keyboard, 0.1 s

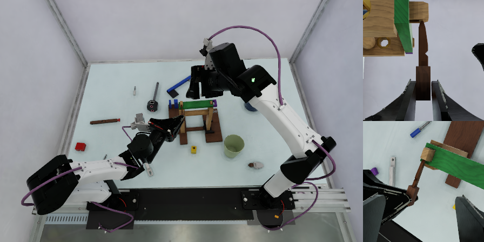R 33 635 479, -55 65 53, 83 39 39, 59. L -27 734 434, 47 -3 88, -4 -100 -2, 12. Camera 961, -2 87 50, 100 3 0

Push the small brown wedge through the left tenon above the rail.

L> r1 w1 x12
